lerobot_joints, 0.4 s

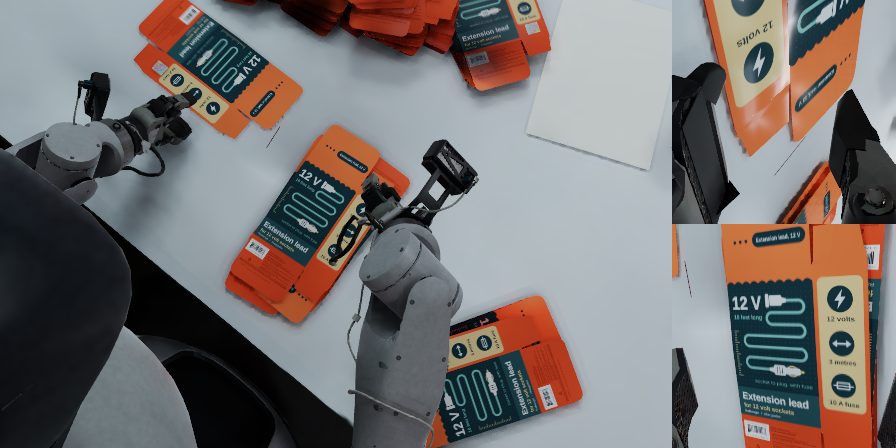R joints -63 -72 64 -104 -46 37 69, 472 -74 184, 47 41 -78, 0 -88 -47, 79. L joints 99 -66 -79 -97 -26 22 10, 420 297 52, 79 -3 -62, 62 -4 79, 38. Camera 194 -196 1210, 19 15 -97, 62 -78 0
{"right_j1.pos": -63.4, "right_j2.pos": -71.7, "right_j3.pos": 63.7, "right_j4.pos": -103.8, "right_j5.pos": -45.8, "right_j6.pos": 36.6, "right_j7.pos": 68.8, "right_grip.pos": 66, "left_j1.pos": 98.5, "left_j2.pos": -66.2, "left_j3.pos": -79.4, "left_j4.pos": -97.3, "left_j5.pos": -26.2, "left_j6.pos": 22.0, "left_j7.pos": 9.7, "left_grip.pos": 32}

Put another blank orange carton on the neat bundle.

{"right_j1.pos": -62.9, "right_j2.pos": -71.0, "right_j3.pos": 62.9, "right_j4.pos": -103.7, "right_j5.pos": -44.7, "right_j6.pos": 37.2, "right_j7.pos": 68.1, "right_grip.pos": 66, "left_j1.pos": 99.2, "left_j2.pos": -65.7, "left_j3.pos": -80.1, "left_j4.pos": -100.6, "left_j5.pos": -25.8, "left_j6.pos": 24.9, "left_j7.pos": 9.4, "left_grip.pos": 33}
